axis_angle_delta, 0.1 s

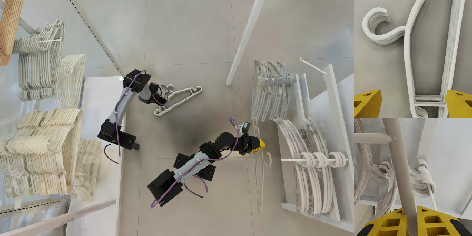R 175 -465 649, 31 -95 -2, 23 5 97, 4. L 400 151 129, 44 -27 -86, -49 -87 3, 57. Camera -46 -226 1543, 23 15 -96, 35 -93 -6

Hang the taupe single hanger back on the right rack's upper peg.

right position: 0.6 -0.6 0.7; rotation: -0.45 -0.44 0.78 2.0; gripper: 0.0
left position: -1.1 1.1 -1.8; rotation: 0.78 0.35 0.53 3.1; gripper: 5.8
